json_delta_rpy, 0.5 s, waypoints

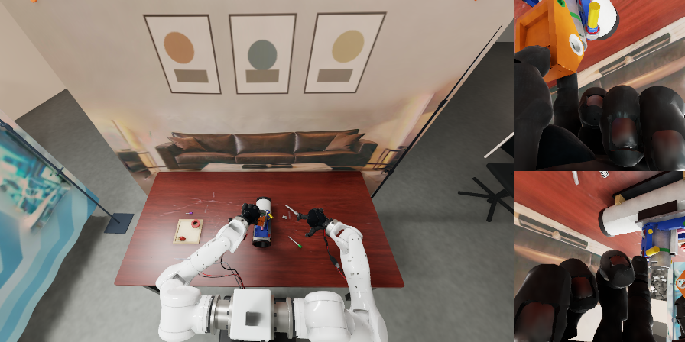R 410 -246 246, -14 40 -91, -94 -33 0, 73, tips -77 -109 163, -51 -199 171, -30 -151 102, -14 -149 95, -2 -130 70. L 433 1 282, 12 -40 -91, 98 -11 18, 14, tips -18 142 198, -6 156 185, -1 133 118, 2 131 100, 14 126 83. Camera -71 -30 1282, 63 4 -77, 4 -100 -2

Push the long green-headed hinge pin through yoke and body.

{"right": {"grip": 0.77, "thumb": {"thumb_x": 0.4, "thumb_y": -0.2, "thumb_z": 0.1}, "index": {"index_x": 0.3, "index_y": 0.3, "index_z": 0.0}, "little": {"little_x": -0.1, "little_y": 0.0, "little_z": -0.2}}, "left": {"position": {"x": -0.6, "y": -14.3, "z": -12.8}, "rotation": {"roll": -0.2, "pitch": 0.1, "yaw": -0.2}, "grip": 0.08, "thumb": {"thumb_x": -0.2, "thumb_y": 0.1, "thumb_z": 0.0}, "index": {"index_x": 0.0, "index_y": 0.1, "index_z": 0.0}, "ring": {"ring_x": -0.1, "ring_y": 0.0, "ring_z": -0.1}, "little": {"little_x": 0.1, "little_y": -0.1, "little_z": 0.1}}}
